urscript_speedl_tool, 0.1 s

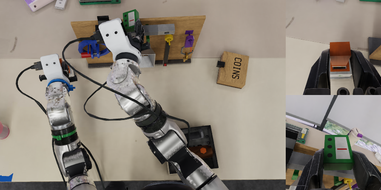R -28 632 368, 6 28 96, 91 -42 6, 34. L -256 852 357, -21 54 81, 97 2 23, 24. Camera 959, 0 96 29, 100 0 0

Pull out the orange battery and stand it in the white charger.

speedl(in_tool([-0.031, -0.015, 0.016, 0.02, -0.03, 0.03]), a=5) # right
rq_move(255) # right
speedl(in_tool([-0.003, 0.008, -0.003, 0.00, 0.00, 0.00]), a=5) # left
rq_move(255) # left
